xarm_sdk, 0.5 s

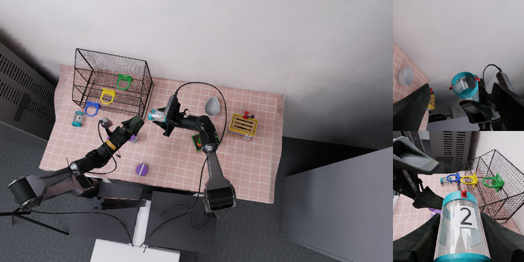R 308 -12 313, 20 88 -43, 98 -17 9, 48. L 282 64 304, 79 -61 5, -14 -10 98, 80. Camera -6 -209 1212, 29 4 -96, 14 -99 1
right.set_servo_cartesian([308.3, -11.7, 313.4, 168.7, -63.8, 90.1])
right.set_gripper_position(408)
left.set_servo_cartesian([281.5, 64.4, 304.1, 87.0, -9.6, 52.7])
left.set_gripper_position(684)

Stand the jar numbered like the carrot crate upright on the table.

right.set_servo_cartesian([315.0, -6.3, 327.1, 164.2, -66.5, 92.8])
right.set_gripper_position(20)
left.set_servo_cartesian([272.5, 41.6, 311.1, 81.1, -2.4, 49.0])
left.set_gripper_position(687)
